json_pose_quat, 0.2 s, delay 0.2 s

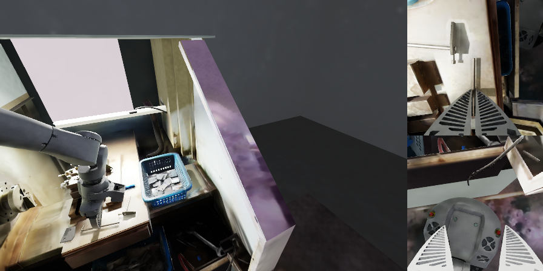R 200 -63 -207, 20 6 -98, 26 -97 0, 119. L 438 444 21, -5 24 -97, -97 -24 0, 4. Base. Camera 52 26 647, 87 0 -50, -1 -100 -1
{"right": {"position": [0.200, -0.063, -0.207], "rotation": [0.015, -0.986, -0.131, -0.103], "gripper": 0.119}, "left": {"position": [0.438, 0.444, 0.021], "rotation": [0.077, -0.782, 0.611, 0.095], "gripper": 0.004}, "base": [0.000, 0.000, 0.000]}

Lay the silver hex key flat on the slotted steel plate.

{"left": {"position": [0.439, 0.442, 0.059], "rotation": [0.075, -0.784, 0.610, 0.093], "gripper": 0.000}}
